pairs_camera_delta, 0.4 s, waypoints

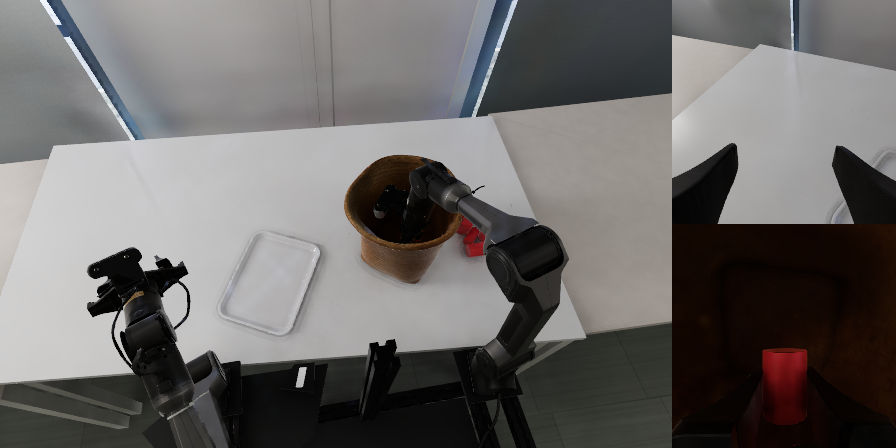R 184 18 994, 2 48 88, 44 -79 42, 34. L -376 88 770, -47 -34 81, 86 -40 33, 79. Camera 972, -2 -53 -85

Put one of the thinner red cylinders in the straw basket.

R: position x=+5 y=+20 z=+31 rotation rx=-2.4 ry=+2.3 rz=-2.0 grip=-34 | L: position x=+0 y=+0 z=+0 rotation rx=-0.1 ry=+0.0 rz=+0.0 grip=+1
